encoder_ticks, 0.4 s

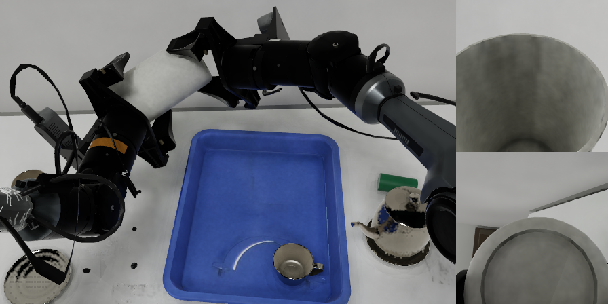R joints 22 144 -129 76 39 -13, 563 56 216, 46 84 -29, 12 -38 -92, 75. L joints -23 120 -64 -19 -51 -106, 536 125 196, 98 -18 -3, 11 46 88, 99. Camera 13 -1 620, 68 1 -73, -1 -100 -3
2301,3689,579,2913,2486,1905,75,1786,3410,1321,1829,1464,846,99

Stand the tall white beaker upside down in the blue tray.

2299,3678,583,2896,2485,1913,60,1784,3294,1454,1850,1474,886,100
